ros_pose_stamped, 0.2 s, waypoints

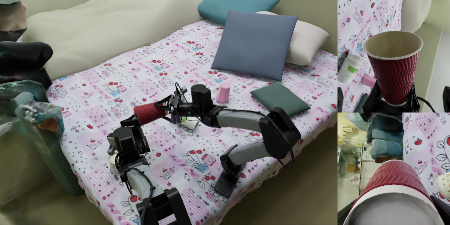R 345 -219 204, 92 35 -19, -12 -23 -97, 66. L 353 -93 208, 44 -86 -26, 36 -10 93, 98. Camera -64 360 901, 37 -60 -71, -85 -53 0
right_pose: {position: {x: 0.3445, y: -0.2192, z: 0.2037}, orientation: {x: -0.670, y: 0.382, z: -0.406, w: 0.489}}
right_gripper: {position: 0.0658}
left_pose: {position: {x: 0.3535, y: -0.0934, z: 0.2078}, orientation: {x: 0.738, y: 0.293, z: 0.059, w: 0.605}}
left_gripper: {position: 0.0982}

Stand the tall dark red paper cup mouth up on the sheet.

right_gripper: {position: 0.0643}
left_pose: {position: {x: 0.3512, y: -0.1120, z: 0.2097}, orientation: {x: 0.729, y: 0.319, z: 0.062, w: 0.603}}
